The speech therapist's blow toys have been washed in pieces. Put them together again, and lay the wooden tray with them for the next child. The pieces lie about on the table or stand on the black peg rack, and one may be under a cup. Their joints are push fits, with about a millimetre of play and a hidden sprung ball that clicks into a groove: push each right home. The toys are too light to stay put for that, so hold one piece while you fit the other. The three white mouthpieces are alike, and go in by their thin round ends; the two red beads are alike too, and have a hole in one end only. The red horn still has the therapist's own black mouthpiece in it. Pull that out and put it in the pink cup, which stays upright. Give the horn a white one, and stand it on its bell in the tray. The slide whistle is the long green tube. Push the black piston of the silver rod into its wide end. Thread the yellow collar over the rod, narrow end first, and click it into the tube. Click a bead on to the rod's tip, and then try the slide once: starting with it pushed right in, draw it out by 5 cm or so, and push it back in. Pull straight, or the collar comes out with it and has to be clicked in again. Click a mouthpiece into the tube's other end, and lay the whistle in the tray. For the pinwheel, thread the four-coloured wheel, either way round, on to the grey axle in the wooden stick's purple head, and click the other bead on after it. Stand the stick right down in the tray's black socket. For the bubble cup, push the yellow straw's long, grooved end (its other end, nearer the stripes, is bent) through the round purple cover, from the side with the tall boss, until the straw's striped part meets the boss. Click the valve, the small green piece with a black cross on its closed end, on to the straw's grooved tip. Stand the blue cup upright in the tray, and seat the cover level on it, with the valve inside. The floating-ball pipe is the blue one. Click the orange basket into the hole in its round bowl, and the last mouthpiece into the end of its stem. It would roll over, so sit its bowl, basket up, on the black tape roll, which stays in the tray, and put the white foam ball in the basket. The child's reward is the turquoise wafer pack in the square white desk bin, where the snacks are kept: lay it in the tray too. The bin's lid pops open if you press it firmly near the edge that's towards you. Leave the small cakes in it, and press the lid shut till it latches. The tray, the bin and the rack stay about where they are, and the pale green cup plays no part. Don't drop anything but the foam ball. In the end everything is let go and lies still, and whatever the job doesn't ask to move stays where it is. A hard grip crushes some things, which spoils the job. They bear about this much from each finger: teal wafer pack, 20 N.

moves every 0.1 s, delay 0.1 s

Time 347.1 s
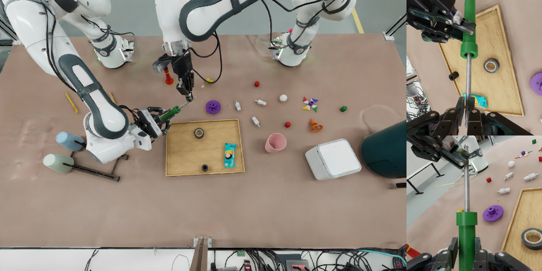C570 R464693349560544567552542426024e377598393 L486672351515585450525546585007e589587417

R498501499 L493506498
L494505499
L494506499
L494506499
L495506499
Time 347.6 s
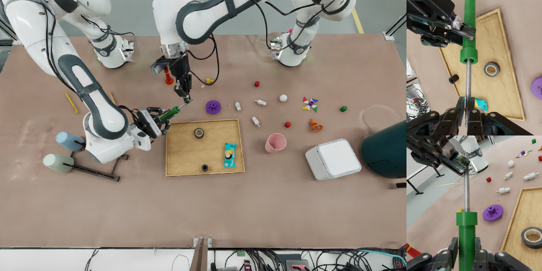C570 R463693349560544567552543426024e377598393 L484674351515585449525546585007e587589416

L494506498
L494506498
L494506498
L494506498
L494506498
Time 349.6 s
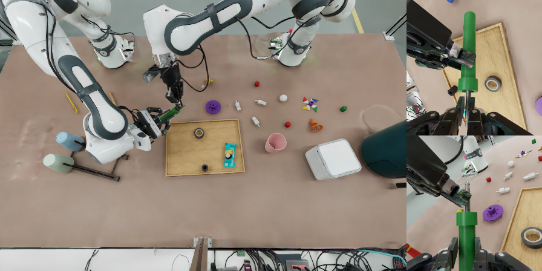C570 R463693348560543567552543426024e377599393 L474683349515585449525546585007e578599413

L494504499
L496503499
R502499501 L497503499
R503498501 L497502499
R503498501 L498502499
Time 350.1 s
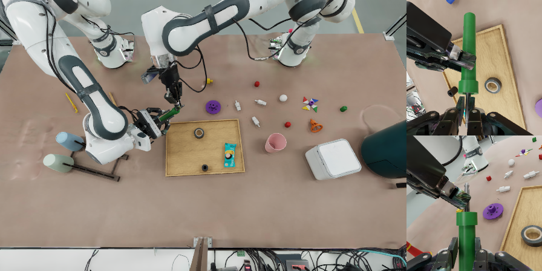C570 R463694348560544567552543426024e377599393 L473683349516585449524546585007e577601413

R503498501 L498502499
R503498501 L498502499
R503498501 L497502499
R503498501 L497502499
R503498501 L497502499
R502498501 L497502499
R502498501 L497502499
R502498501 L499501501
R502498501 L501499502501500500494
R502498501 L501499502501500500514
R502498501 L500499502501500500514
R502499501 L500499502501501500514
L500499502
R498501499 L500497502
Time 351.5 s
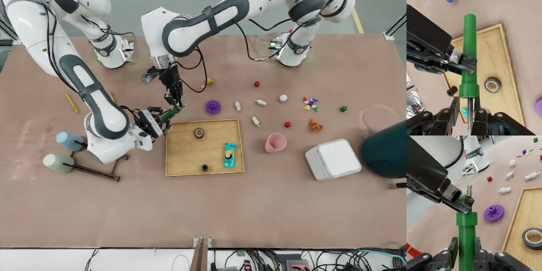C570 R464693349559544568552543426024e377599393 L474684349516585449524546585021e577601413

R497501498 L499497502
R497501498 L499497502
R497501498 L499497502
R497501498 L499497502
R497501498 L499497502
R497501498 L499497502
R497501498 L499493505
R497501498 L498488508
R498501499 L497482512
R498501499 L498476514
L500472516
L503468518
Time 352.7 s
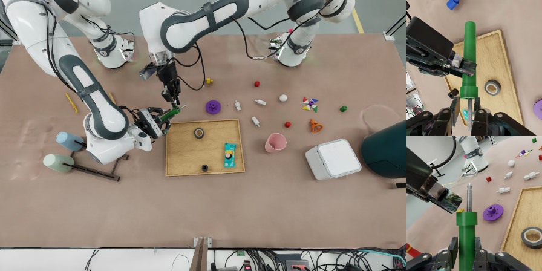C570 R464693348560544567552543426024e377599393 L471681351514585449525546585021e576601414

R500500505501504502490 L511482527503497497528
R501500509502508504490 L519497536506495497528
R501500513504512507490 L524512543509494497526
R499500513502510506490 L524514535508494497512
R497499516502511507490 L528517536508493497500
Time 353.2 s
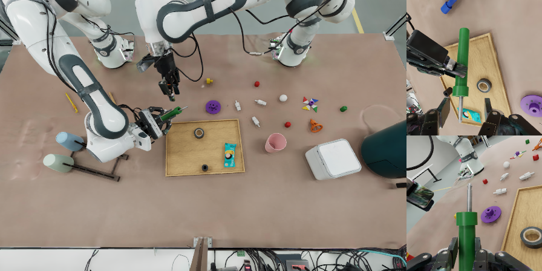C570 R465694349563543565546547424024e377597394 L470679359516587453524543587049e576599416

R497498517503512508490 L531517539508492497500
R497499518504514509490 L533519544509492497500
R496499516503511507490 L531512536507493498500
R495499517503511507490 L532512537507493498500
R496499518503512507490 L534513538507492498500
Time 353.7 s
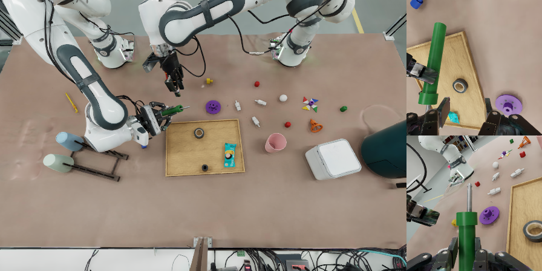C570 R466693353569544558532554422024e377591399 L474687371520590462520534592048e576599416

R497500518504514508490 L535517543509491497500
R496500516503511507490 L532513535507493498500
R496500518503511507490 L531514536507493498500
R498499518504512507490 L532515538507492498500
R499500519504514508490 L533517543508492498500
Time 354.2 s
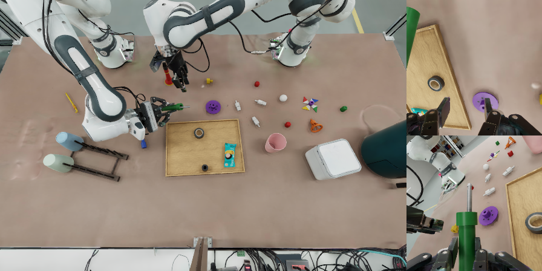C570 R466693356574544551518560422024e376585405 L480694382525593472516525596048e578597415

R498500518503510507490 L530512534506493498500
R498500519503510507490 L530513535507493498500
R499499519504511507490 L531514537507492498500
R500500519505513507490 L533517542509491498500
R499501518503510506490 L530512534506492498500
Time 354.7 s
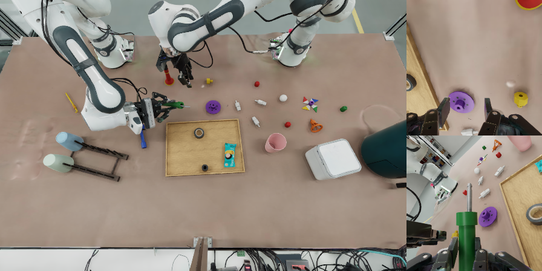C570 R467692360578544543504566425024e376581410 L485702394528594482511516598048e579597415

R498501519503511506490 L530513535507492498500
R499500519504512506490 L531514537507492498500
R499500520505513507490 L531516540508491498500
R498500518503510506490 L529513532506492498500
R498500519504510506490 L528512529506493498500
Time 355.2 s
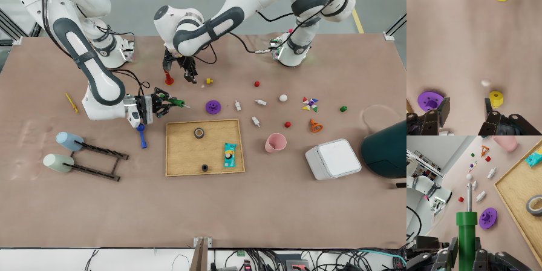C570 R468692364583544535491572431024e376577416 L490709406531595492505507600048e580597414

R498499518504510506490 L526511526505493498500
R498500518504510506490 L524510524505493498500
R497500517503509505490 L523509523505493498500
R497500515502507505490 L520507519504494498500
R496500515502507505490 L519507516504495499500
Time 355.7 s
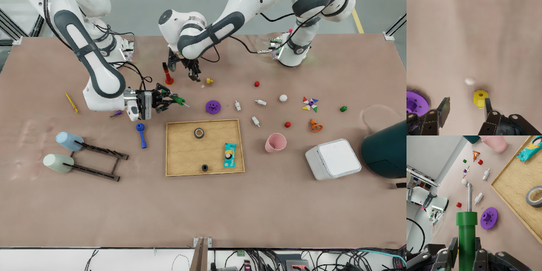C570 R469692367585544528481576438024e376574421 L494714412533594497502503600048e580597413

R497500514503508505490 L517507513503495499500
R497500515503508505490 L517508511503495499500
R497500516503508505490 L517509510503495499500
R497500516503508505490 L516509510503495499500
R497500515502507504490 L516510510502495499500
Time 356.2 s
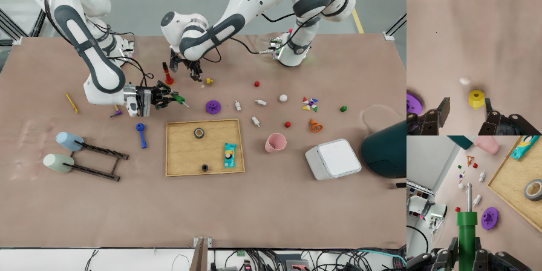C570 R469692369587544522475579444024e376572425 L496717414533594498502501600048e580597413

R496500513501504504490 L515508509502495499500
R496500511500502504490 L514505508502495499500
R496501508499501504490 L513503507502495499500
R497501507499501504490 L512502506502495499500
R497501507498501503490 L512502506502495499500
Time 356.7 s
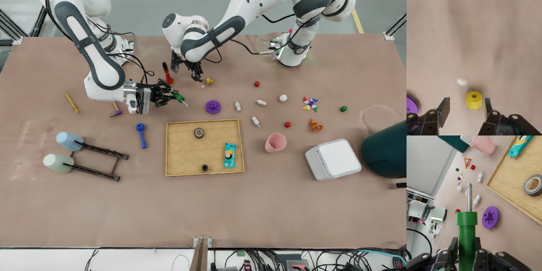C570 R469692371588544520472580447024e376571427 L497718415533594499501501600048e581597413

R497501508498501503490 L512502507502496499500
R497501508498500503490 L512502507502496499500
R497501508498500504490 L512502507502496499500
R497501508498500504490 L512502507502496499500
R497501508498500504490 L512502507502496499500
R497500508498500503490 L511501506501496499500
